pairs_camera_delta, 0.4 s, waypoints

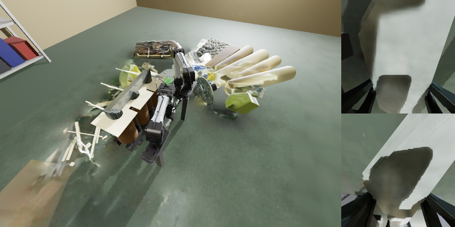R 53 -128 1341, -14 74 66, 94 30 -13, 76. L -23 53 1219, -6 56 83, 95 30 -13, 76. Camera 1076, 0 -59 -81

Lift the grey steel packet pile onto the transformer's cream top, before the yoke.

R: position x=-4 y=-9 z=-4 rotation rx=+0.3 ry=-0.1 rz=+1.4 grip=-40 | L: position x=-3 y=-13 z=-8 rotation rx=+0.3 ry=+0.1 rz=+1.1 grip=-41
